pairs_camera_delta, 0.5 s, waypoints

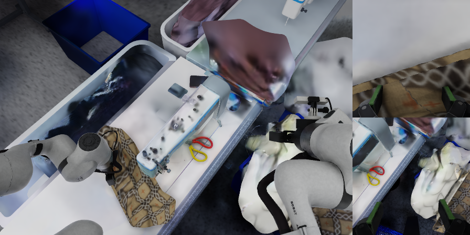R 347 53 833, -2 -2 100, 100 1 2, 86. L -281 233 1180, 1 46 89, -26 -86 44, 86. Camera 1161, 0 -49 -87

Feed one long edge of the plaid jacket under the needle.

L: position x=+0 y=+29 z=-5 rotation rx=-2.2 ry=-2.3 rz=-3.5
